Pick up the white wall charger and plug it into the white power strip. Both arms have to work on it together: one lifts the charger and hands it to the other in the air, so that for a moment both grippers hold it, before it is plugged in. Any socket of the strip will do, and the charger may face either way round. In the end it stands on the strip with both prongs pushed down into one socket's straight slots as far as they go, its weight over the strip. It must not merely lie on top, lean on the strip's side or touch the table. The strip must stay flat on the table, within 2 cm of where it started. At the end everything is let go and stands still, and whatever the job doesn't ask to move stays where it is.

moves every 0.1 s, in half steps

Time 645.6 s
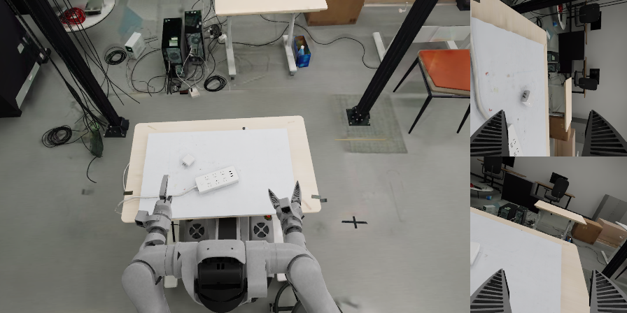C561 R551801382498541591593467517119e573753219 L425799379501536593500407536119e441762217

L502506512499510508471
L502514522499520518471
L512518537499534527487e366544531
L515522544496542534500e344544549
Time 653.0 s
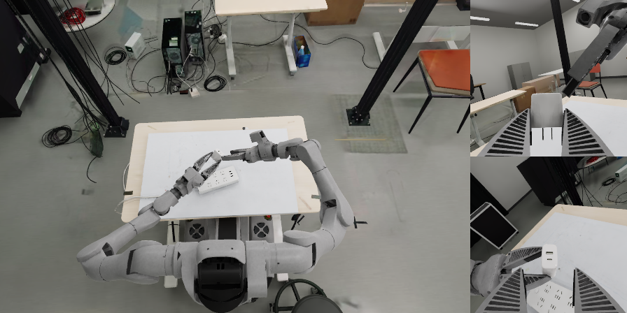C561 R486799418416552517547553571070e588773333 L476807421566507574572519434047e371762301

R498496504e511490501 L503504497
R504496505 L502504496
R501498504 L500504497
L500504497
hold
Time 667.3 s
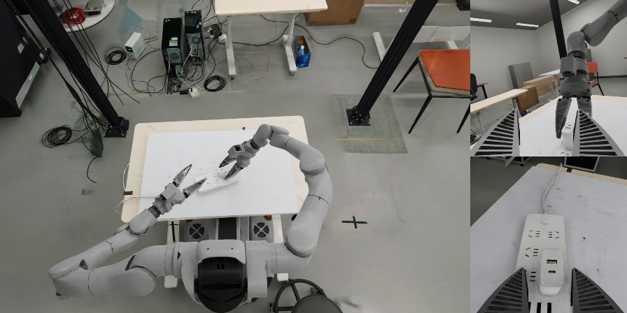C561 R482836410440577477461497592065e576740361 L456802398566508575572519434084e363743285

R544416516
R554390526
R554386528
R530428522
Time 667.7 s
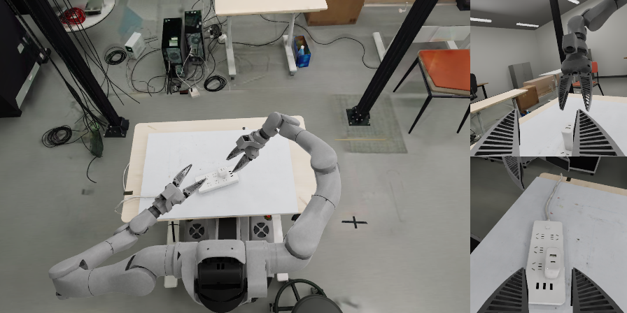C561 R492819413441578477460497592065e581732360 L456802398566508575572519434084e363743285

R506468513
R495490504
R495492504
R497492503
R495492504
R497494503
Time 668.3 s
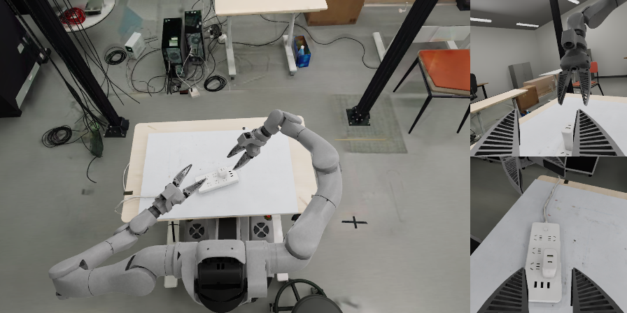C561 R493816414441577478461497592065e582731360 L456802398566508575572519434084e363743285

R498496501
hold
hold
hold
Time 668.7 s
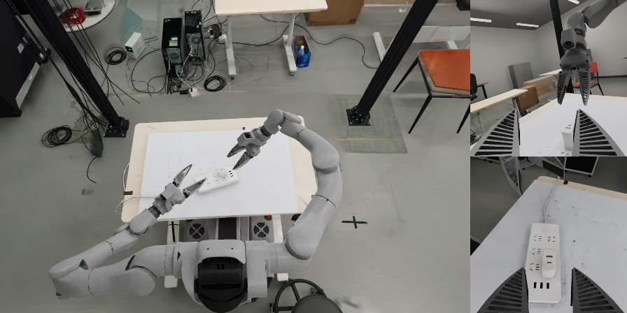C561 R493816414440577478461496592065e582731360 L456802398566508575572519434084e363743285

hold
hold
hold
hold
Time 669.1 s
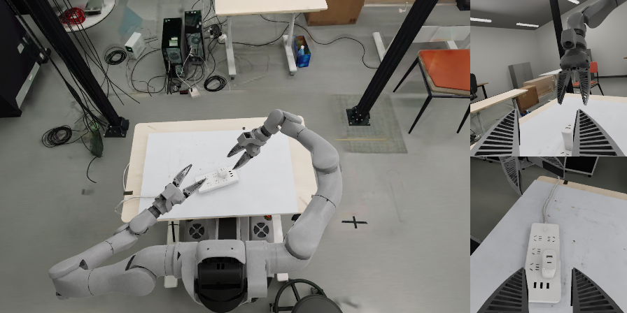C561 R493816414440577478461496592065e582731360 L456802398566508575572519434084e363743285

hold
hold
hold
hold
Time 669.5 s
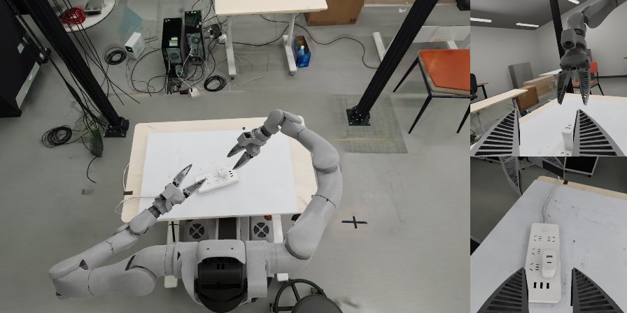C561 R493816414440577478461496592065e582731360 L456802398566508575572519434084e363743285

done
